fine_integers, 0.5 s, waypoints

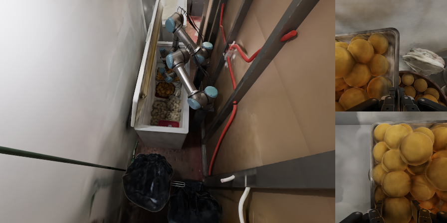R 426 -416 352, -24 7 -97, 6 100 6, 51. L 379 -209 337, -32 -26 -91, -4 97 -26, 8. Camera 330 1027 1851, 3 -45 -89, -100 -7 0
42625,-41591,35213,-825,-28946,-918,5061,37854,-20893,33737,-48,-27881,3727,826

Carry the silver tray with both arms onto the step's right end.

42563,-42119,34724,-804,-28958,-934,1017,37849,-21611,33266,-28,-27872,3590,7
